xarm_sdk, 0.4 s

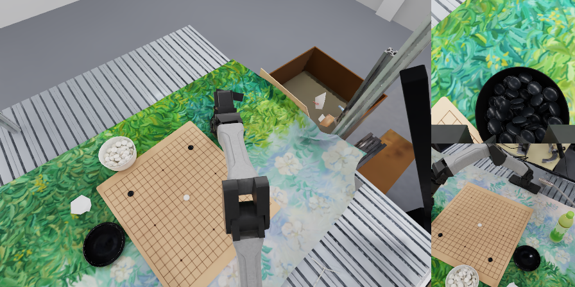R 513 -307 58, 50 -36 -79, -70 -70 -12, 26. Camera 150 -2 805, 39 -30 -87, -61 -79 0
arm.set_servo_cartesian([513.2, -306.5, 58.1, -171.2, -37.2, -50.6])
arm.set_gripper_position(299)

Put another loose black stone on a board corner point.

arm.set_servo_cartesian([512.6, -305.6, 49.7, -171.3, -36.7, -50.5])
arm.set_gripper_position(305)
